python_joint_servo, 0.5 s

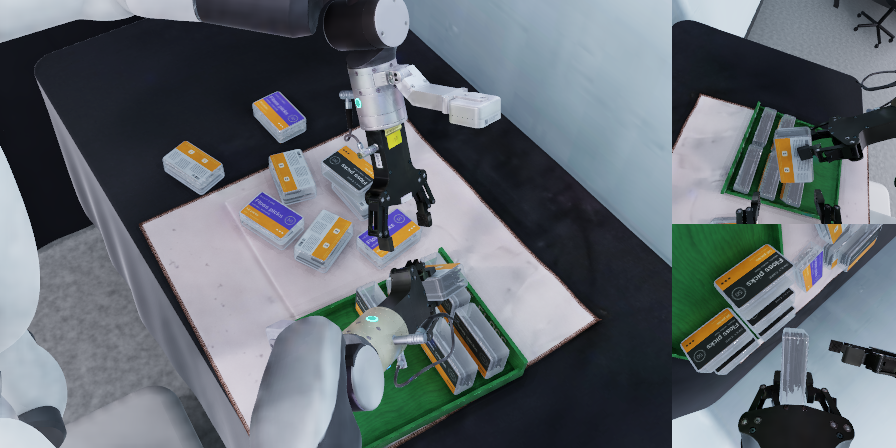R joints 94 68 -125 -118 -40 18 12, 482 -160 156, 74 43 -51, 8 70 71, 29. L joints -81 10 81 -55 -44 55 -55, 499 -78 172, -5 -54 -84, -93 -28 24, 69. Camera 141 -550 932, 30 54 -79, 88 -48 0
right.servo_j([1.648, 1.182, -2.181, -2.055, -0.692, 0.308, 0.215])
right.gripper.move(0.029)
left.servo_j([-1.413, 0.175, 1.411, -0.969, -0.773, 0.961, -0.956])
left.gripper.move(0.069)

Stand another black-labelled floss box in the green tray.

right.servo_j([1.722, 1.137, -1.972, -1.843, 0.156, 0.114, 0.700])
right.gripper.move(0.000)
left.servo_j([-1.481, 0.384, 1.590, -1.072, -0.674, 0.842, -1.023])
